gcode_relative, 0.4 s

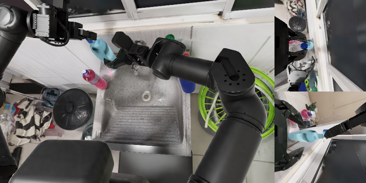R 550 131 217, 38 84 -39, 91 -42 0, 95. L 558 171 316, 38 -4 -92, -13 -99 -1, 31. Camera 150 -200 948, 26 23 -94, 6 -97 -22

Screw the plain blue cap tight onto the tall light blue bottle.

T1 G91 G1 X-0.6 Y9.8 Z-2.6 A-0.1 B0.4 C2.0 S94.5
T2 G91 G1 X11.7 Y5.9 Z-4.7 A-0.9 B-2.5 C1.9 S20.1
